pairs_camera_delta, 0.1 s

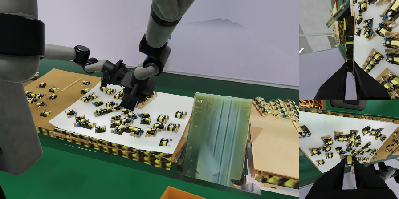R -51 5 791, -21 63 75, -93 -36 4, 23. L -69 -72 955, 87 49 0, -41 74 53, 16. Camera 522, 0 -88 -48

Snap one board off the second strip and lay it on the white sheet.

R: position x=+20 y=+28 z=-13 rotation rx=-2.0 ry=+1.4 rz=-3.6 grip=-23 | L: position x=+1 y=-1 z=-2 rotation rx=+0.1 ry=+0.1 rz=+0.0 grip=-16
